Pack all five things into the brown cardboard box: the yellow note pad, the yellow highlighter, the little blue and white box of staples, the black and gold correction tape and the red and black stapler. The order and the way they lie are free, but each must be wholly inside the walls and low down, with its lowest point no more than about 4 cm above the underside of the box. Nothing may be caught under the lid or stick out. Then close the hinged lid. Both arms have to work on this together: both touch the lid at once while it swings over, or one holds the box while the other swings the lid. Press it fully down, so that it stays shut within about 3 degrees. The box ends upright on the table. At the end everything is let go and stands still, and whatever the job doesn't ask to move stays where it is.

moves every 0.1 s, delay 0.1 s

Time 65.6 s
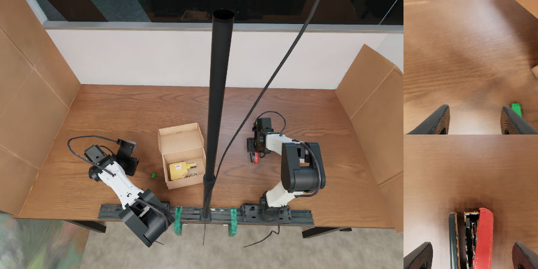C557 R570731374501593537600500497061 L430707346518577561596499472039

R498520489495499500500
R498517488495499500500
R499517486494499500500
R499517485494499500500
R499517485494499499500
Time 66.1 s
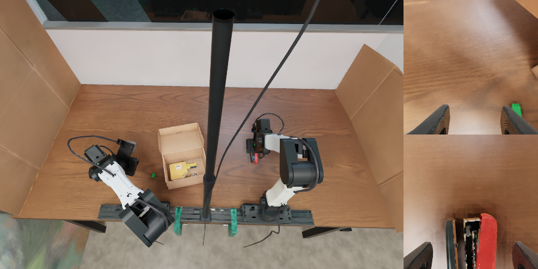C557 R570732374501593537600500497061 L430707346518577561596499472039

R499513487495499500500
R499508493497500500500
R499503497
R499502498
hold
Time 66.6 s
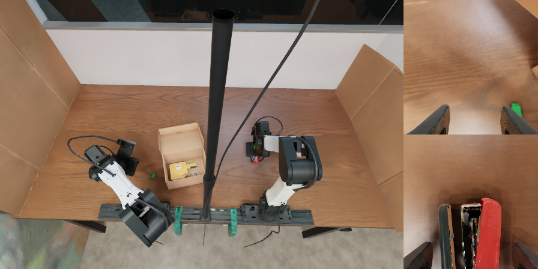C557 R570735371502594533600499497061 L430707346518577561596499472039

hold
hold
hold
R500500500500500500460
R500500500500500500460
R500500500500500500477
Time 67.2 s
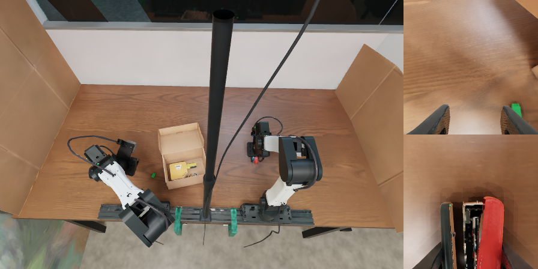C557 R570735371501594533600500497029 L430707346518577561596499472039

R500500500500500500487
R500500500500500500487
R500500500500500500487
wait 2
R500489505502500500490
R500478510504500500490
R490466507504500499490
R481455508506501499490
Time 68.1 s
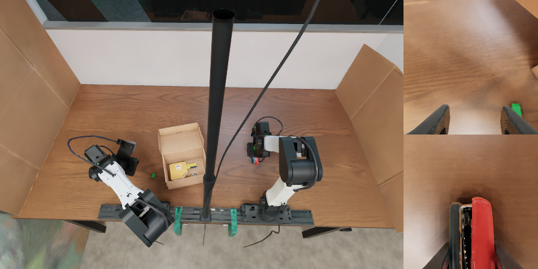C557 R569734368501596529600499498029 L430707346518577561596499472039

R463446507509502500490
R453442504510503500490
R444443499509503500490
R441444497509504499490
R439451495508502495490
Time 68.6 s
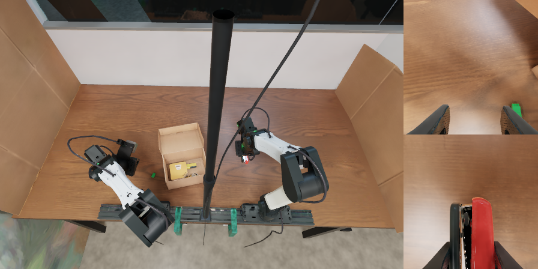C557 R548719363502596529600496506029 L430707346518577561596499472039

R438457494508501492490
R437461494509499489490
R436465493509497488490
R434467493511496489490
R431469493512496491490
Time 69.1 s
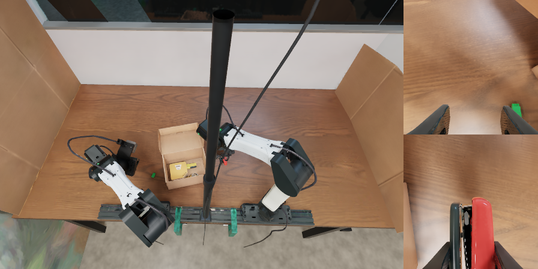C557 R520707355514594530596479520029 L430707346518577561596499472039

R437476494512497493490
R443482495511499495490
R463489499509501498490
R476494501507501500490
R490492504505502501490
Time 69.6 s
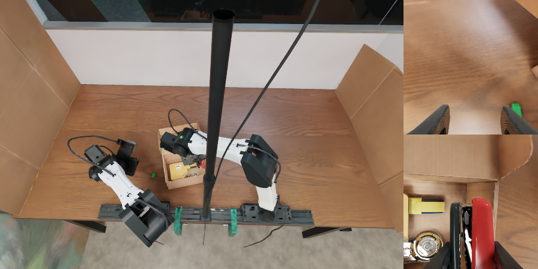C557 R499706350520591536592470526029 L430707346518577561596499472039

R494490507505502501490
R495488506505501501490
R495488506505501501490
R496489506505501501490
R495489506505500501490
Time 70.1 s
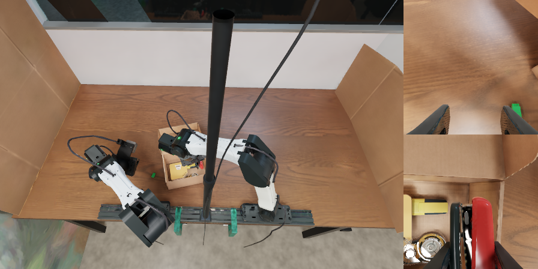C557 R499705350520591537592469524029 L430707346518577561596499472039

R496491505504500501490
R498494503
R500497502
hold
hold
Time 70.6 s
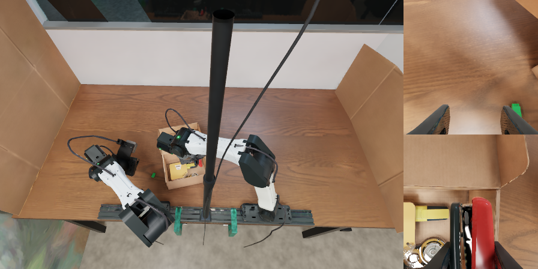C557 R498703351520589540592469523029 L430707346518577561596499472039

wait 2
R499511493499501499490
R499523487499501498490
R501540487499501497490
R506555490499501496490
R511559493498502495490
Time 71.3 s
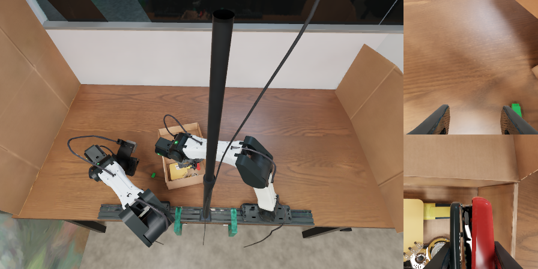C557 R495711349519589541593470523029 L430707346518577561596499472039

R513557494498501495490
R512547495498501497490
R512540495498500496490
R512529495498500497490
R511523495498500497490
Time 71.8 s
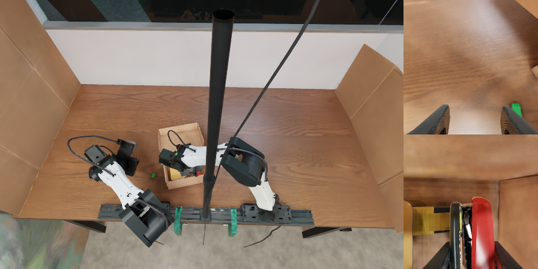C557 R497728348520589540593469522029 L430707346518577561596499472039

R510516495499500497490
R509512496499500497490
R509511496499500497522
R509510496499500497522
R509510496498500497514
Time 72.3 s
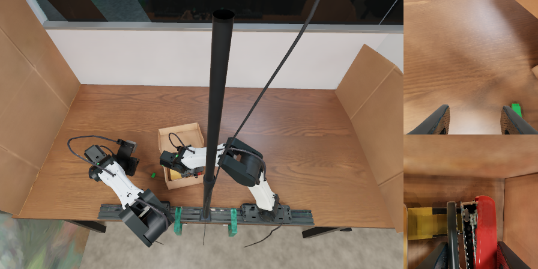C557 R497729348521589541592469522049 L430707346518577561596499472039

R509510496498500497500
R508509496
R505506497
R496485501500500502500
R488465504501500506500
